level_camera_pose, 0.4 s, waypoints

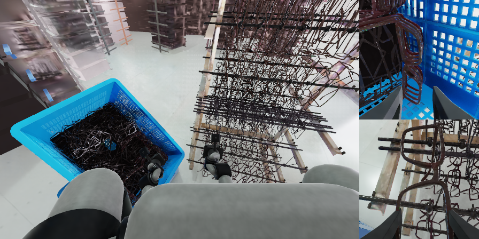R 185 646 408, 6 53 85, 100 1 -7, 39. L -129 705 371, -1 59 81, 77 -52 39, 27. Base. Camera 1238, 0 72 70, 100 0 0
R546661352506553585600501493039 L468676343499559581577448539027 B500500500

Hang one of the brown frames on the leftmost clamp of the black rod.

R547663353507556583600500491034 L468676343499559581577448539028
